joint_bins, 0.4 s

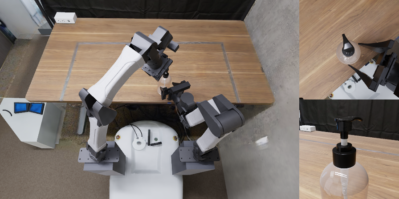R joints 23 94 14 77 0 0, 351 -100 86, 92 39 -6, 39 -92 -1, 74. L joints -43 112 132 -84 -1 -2, 295 -20 255, 33 -28 -90, -65 -76 0, 42. Camera -135 14 868, 46 -2 -89, -1 -100 2

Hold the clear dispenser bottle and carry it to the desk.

128 134 137 124 128 128 253 128 128 128 128 128 128 146
